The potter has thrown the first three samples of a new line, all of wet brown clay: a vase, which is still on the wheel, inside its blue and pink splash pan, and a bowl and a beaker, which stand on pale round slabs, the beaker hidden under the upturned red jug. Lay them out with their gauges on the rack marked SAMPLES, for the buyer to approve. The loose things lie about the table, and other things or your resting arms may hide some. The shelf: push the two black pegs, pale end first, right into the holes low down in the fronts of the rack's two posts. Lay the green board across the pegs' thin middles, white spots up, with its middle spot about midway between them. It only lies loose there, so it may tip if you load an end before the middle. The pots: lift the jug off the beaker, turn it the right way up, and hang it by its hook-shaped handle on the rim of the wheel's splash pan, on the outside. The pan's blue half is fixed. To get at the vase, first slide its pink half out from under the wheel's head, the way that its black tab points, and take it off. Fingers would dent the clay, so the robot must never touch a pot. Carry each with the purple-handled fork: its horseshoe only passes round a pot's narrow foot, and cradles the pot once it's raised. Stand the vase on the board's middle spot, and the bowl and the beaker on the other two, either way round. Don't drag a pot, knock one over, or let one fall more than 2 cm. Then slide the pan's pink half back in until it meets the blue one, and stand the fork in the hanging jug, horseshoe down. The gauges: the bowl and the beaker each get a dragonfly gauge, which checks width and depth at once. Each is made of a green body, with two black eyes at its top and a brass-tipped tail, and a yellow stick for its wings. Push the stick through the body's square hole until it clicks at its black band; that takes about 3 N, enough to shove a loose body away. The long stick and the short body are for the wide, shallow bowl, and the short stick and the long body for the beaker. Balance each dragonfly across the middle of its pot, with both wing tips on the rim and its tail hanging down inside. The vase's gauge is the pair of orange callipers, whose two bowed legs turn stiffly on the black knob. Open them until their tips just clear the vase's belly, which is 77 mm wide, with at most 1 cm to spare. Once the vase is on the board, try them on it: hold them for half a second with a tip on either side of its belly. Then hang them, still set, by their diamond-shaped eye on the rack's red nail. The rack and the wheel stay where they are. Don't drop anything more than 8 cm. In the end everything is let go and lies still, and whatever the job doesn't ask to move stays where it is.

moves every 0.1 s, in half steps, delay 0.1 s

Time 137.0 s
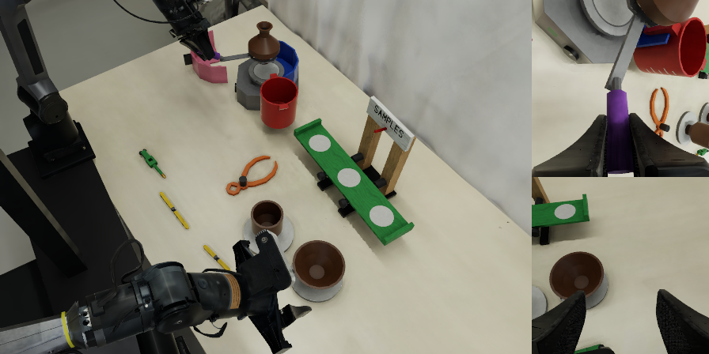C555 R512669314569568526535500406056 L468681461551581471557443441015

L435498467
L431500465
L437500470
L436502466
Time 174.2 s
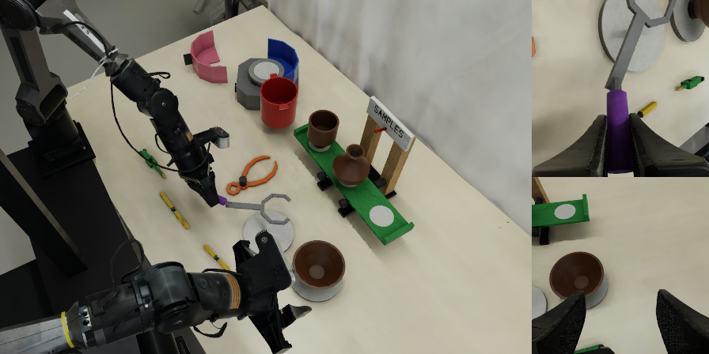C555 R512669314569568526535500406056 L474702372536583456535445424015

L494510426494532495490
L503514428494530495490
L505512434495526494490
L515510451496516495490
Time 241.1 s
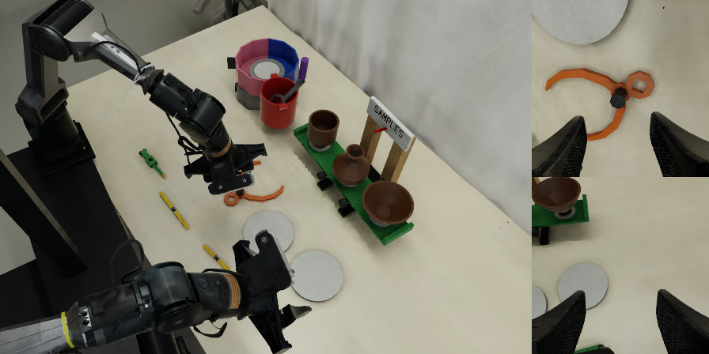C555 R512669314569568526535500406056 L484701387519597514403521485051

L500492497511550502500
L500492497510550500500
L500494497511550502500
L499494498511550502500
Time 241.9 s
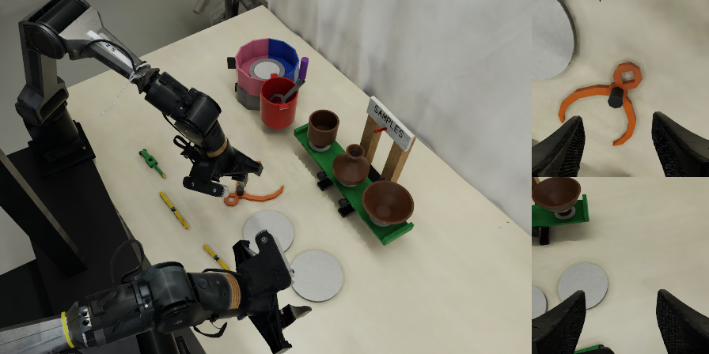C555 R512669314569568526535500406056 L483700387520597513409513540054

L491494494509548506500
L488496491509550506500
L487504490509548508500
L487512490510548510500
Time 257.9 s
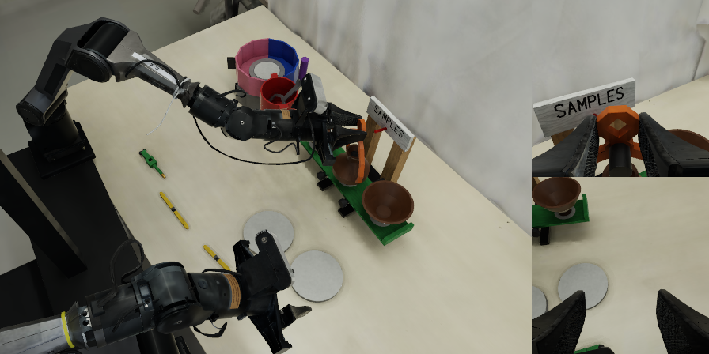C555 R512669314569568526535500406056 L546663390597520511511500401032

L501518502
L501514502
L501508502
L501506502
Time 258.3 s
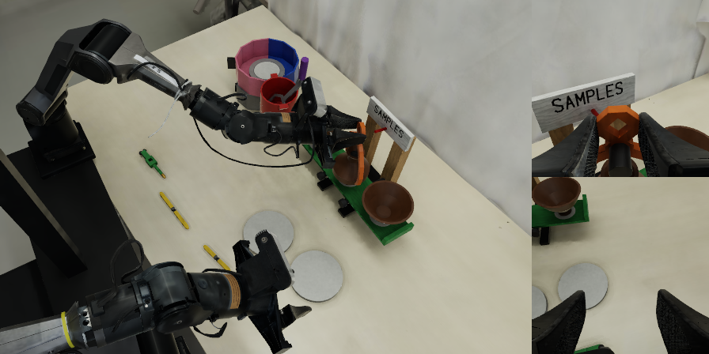C555 R512669314569568526535500406056 L546665390597520511511500401032

L501506502
L501506502
L501506502
L501506502
L501506502
L501504502
L501504502
L501504502
L501504502
L501504502
L501504502
L501504502
L501504502
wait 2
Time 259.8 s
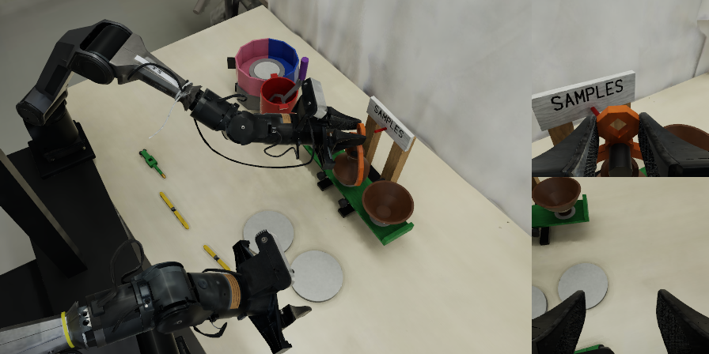C555 R512669314569568526535500406056 L546666390597520511511500401032

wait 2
L506506505500494503490
L513512510500488503490
L520514513500484503490
L521510511497484500490
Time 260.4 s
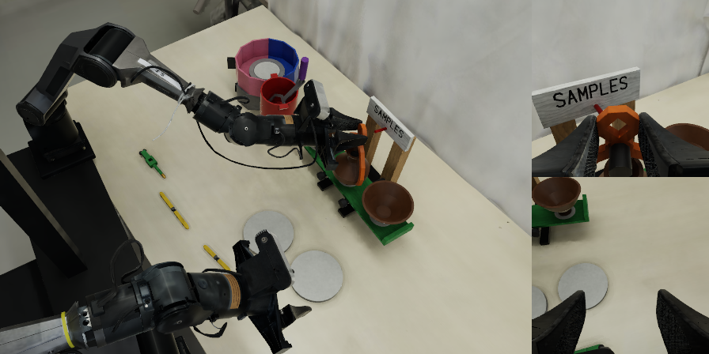C555 R512669314569568526535500406056 L547667391597521515515501401032

L521508511499486498490
L519504508499488498490
L514500505499492498490
L511500504
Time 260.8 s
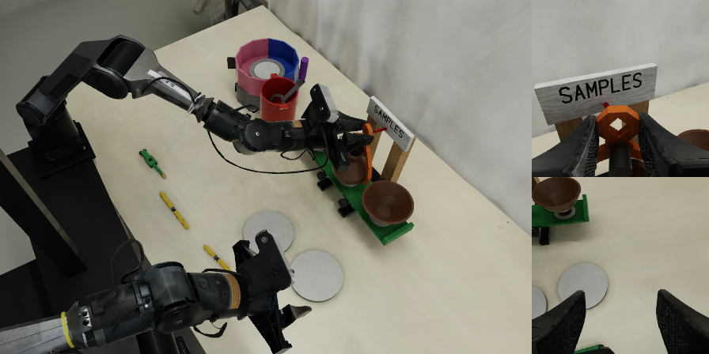C555 R512669314569568526535500406056 L551670394595521522523500403032

L511498504499498498490
L510498503
L510498507
L513498510
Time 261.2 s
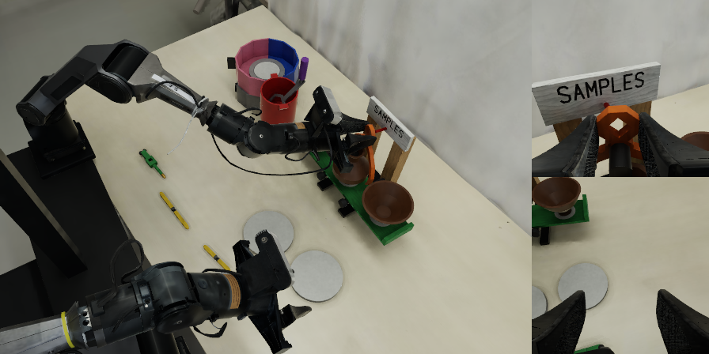C555 R512669314569568526535500406056 L552671394595521524524500403032

L510498507
L506496505
L504496502
L503496498
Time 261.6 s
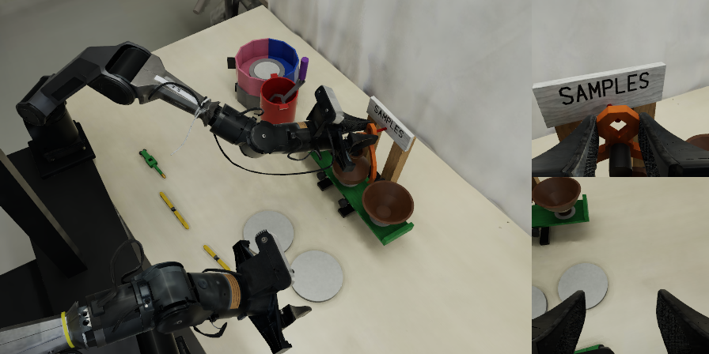C555 R512669314569568526535500406056 L553672395595521524525500403032

L503496498
L503494498
L503494498
L503496498
L503496498
L503496498
L503494498
L503494498
L503496498
L503496498
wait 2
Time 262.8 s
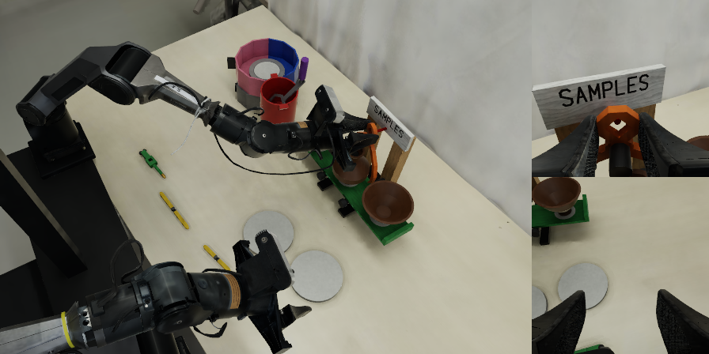C555 R512669314569568526535500406056 L553671395595520524525500403032

hold
hold
hold
hold
hold
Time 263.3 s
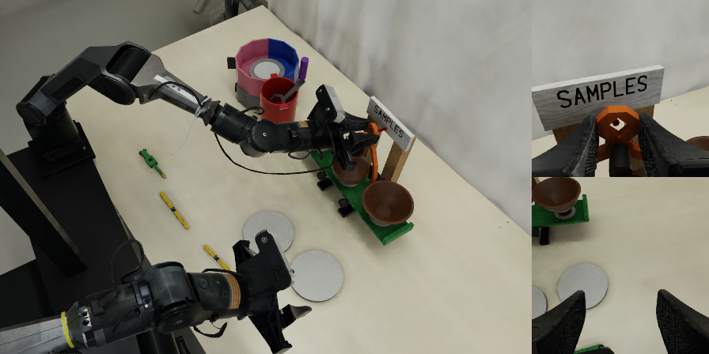C555 R512669314569568526535500406056 L554671394595521524524500403032

hold
L506506501501498502490
L508510501
L511512504
L509510506
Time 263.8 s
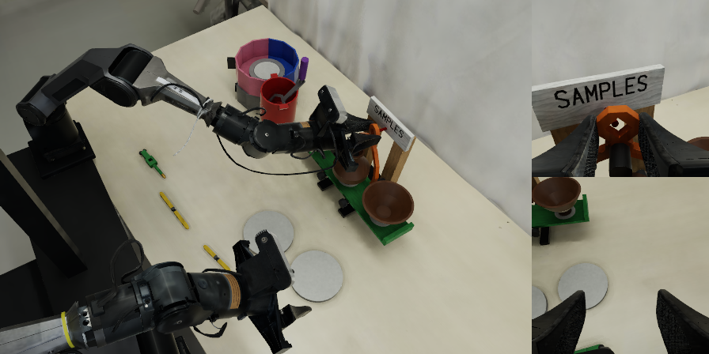C555 R512669314569568526535500406056 L555672395595521524525500403032

L510504507500502503490
L512504509498504504490
L512504509499510506490
L511500512499516506490
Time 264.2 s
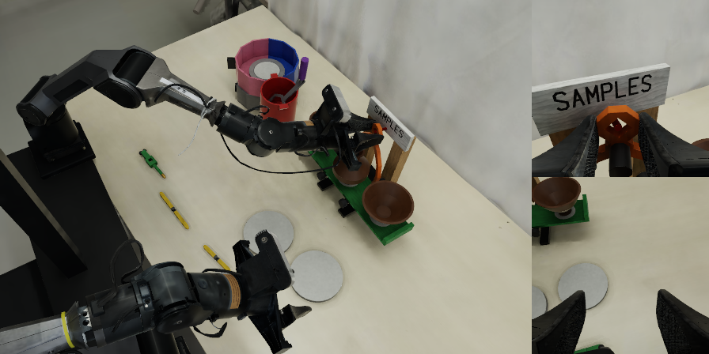C555 R512669314569568526535500406056 L556673396595523523523500403032

L508498507499514506490
L508496507502514506490
L508496507500516507490
L506494508501514504490
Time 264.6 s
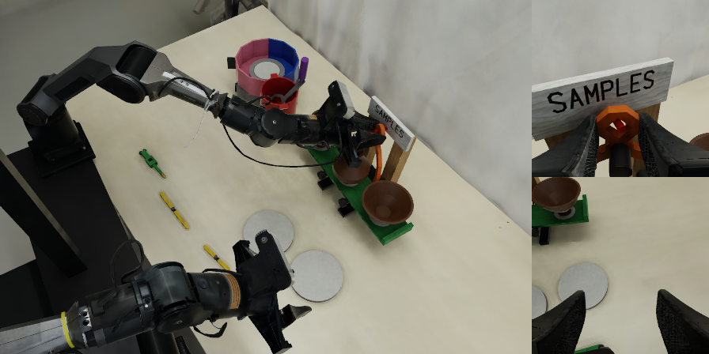C555 R512669314569568526535500406056 L558674397595526515516500401032

L505494506500508503490
L502494506
L501494504
L499492506
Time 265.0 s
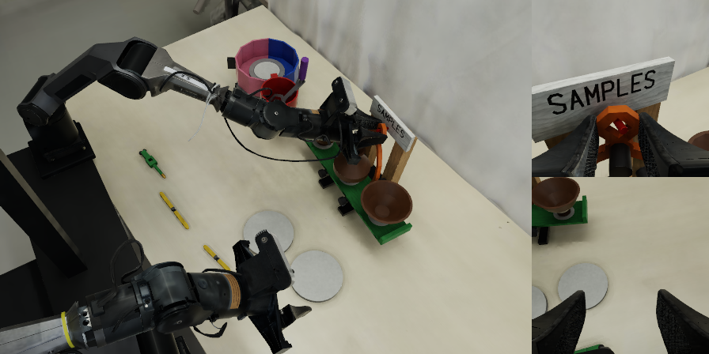C555 R512669314569568526535500406056 L559674397595529511511499401032

L499492506
L499494506
L499494506
L499494506
L499494506
L499494506
L499494506
L499494506
L499492506
L499494506
L501494504
L501494504
L499494506
L499494506
L499494506
L499494506
L499494506
L499494506
L500494503
L500494503
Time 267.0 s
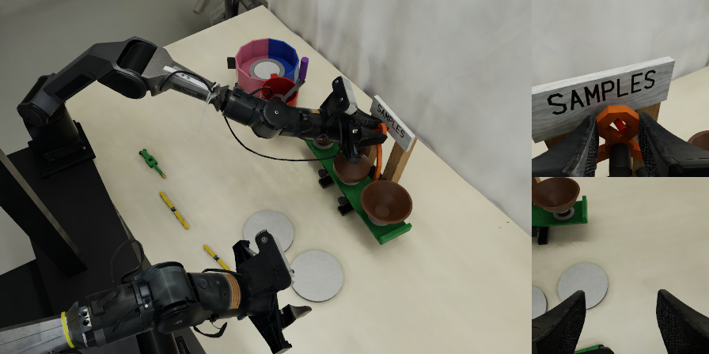C555 R512669314569568526535500406056 L559674397595529510511499401032

L500494503
L500494503
L500494503
L500494503
L500496503
L500494503
L500494503
L500496503
L500496503
L500496503
R502514499507508512500 L500496503502498499514
R502528499514518525500 L500496503502500499514
R500536500518524537500 L476480501503498498511
R498538501519528541500 L452468493504498495500
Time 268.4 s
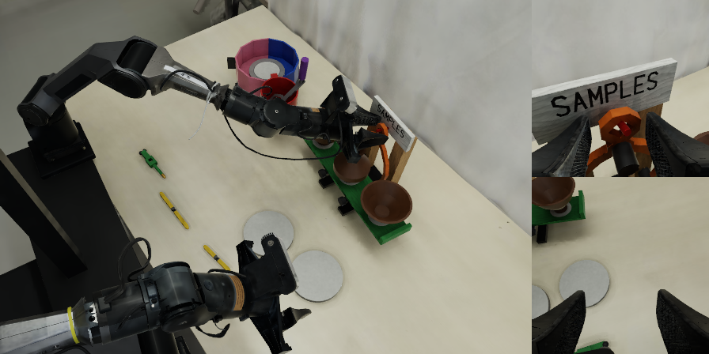C555 R513671313565572525531506405056 L559673398595529511511500401044

R497534502517528535500 L429470486505500496500
R497530502514526532500 L418476474506504498500
R496526501513522528500 L415484467507508500500
R496526501511520527500 L415498467510512503500
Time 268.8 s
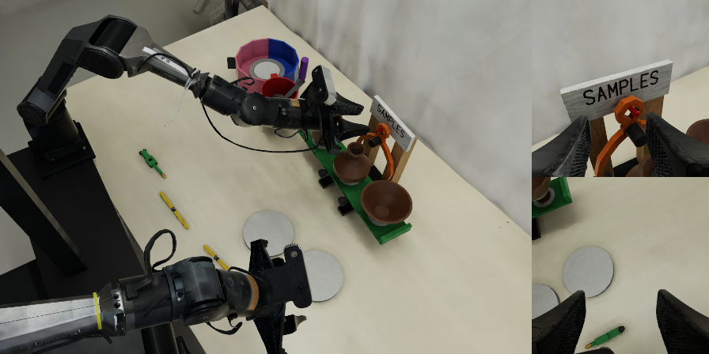C555 R512677314554581523514518403056 L548668399595527512511505401044

R494526502509520526500 L414506470514514505500
R494526502511522527500 L411512472516516505500
R494524502511524527494 L413520478515520506500
R494524502511524527494 L415528484512522506500
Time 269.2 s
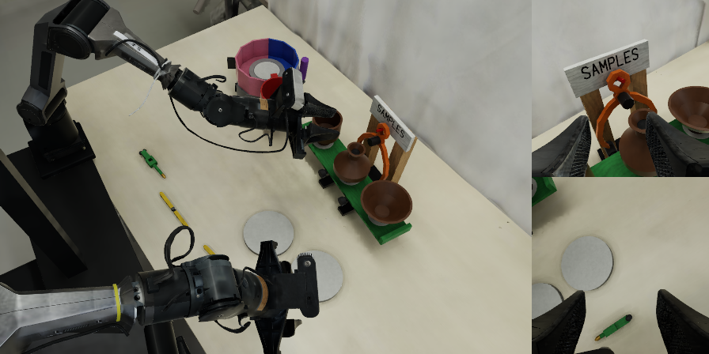C555 R512681314545586522501524403055 L533668397595530507503515401044

R494524502509522526500 L418532487512522506500
R494524502509522526500 L419536489508524507500
R491522502509522526500 L420538488505526506500
R491522502509524526500 L420538488500526507500
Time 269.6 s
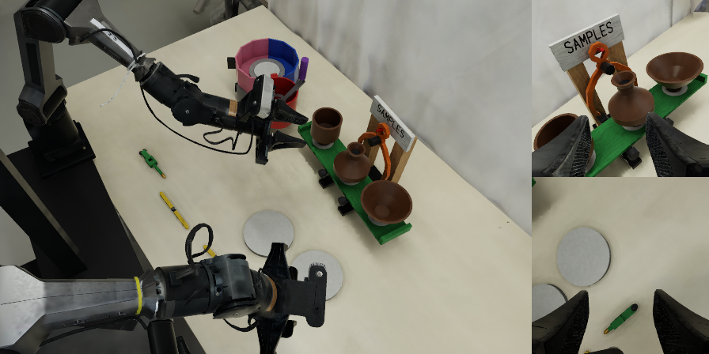C555 R511684314536591521487527405051 L519673395594534496488522403044

R494516502506518518500 L445526487498518504500
R494516502504518519500 L445524484496520505494
R491518502506518521500 L437526483496522508494
R490520503507520525500 L422532484496526511500
